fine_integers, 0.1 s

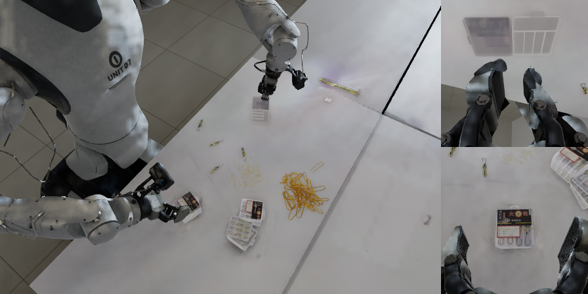R 311 -60 124, 30 81 -50, 94 -34 0, 106. L 295 471 90, -12 -6 -99, 48 -88 0, 18. Camera 650 -337 979, -33 47 -82, 82 57 0
31075,-6006,12364,-18959,-13245,-10968,10599,29542,47087,8987,30046,7720,-2053,1796

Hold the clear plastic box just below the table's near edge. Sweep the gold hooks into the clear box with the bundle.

31049,-5492,9943,-18976,-13245,-10968,10592,29126,47034,6906,30040,7689,-2019,1718
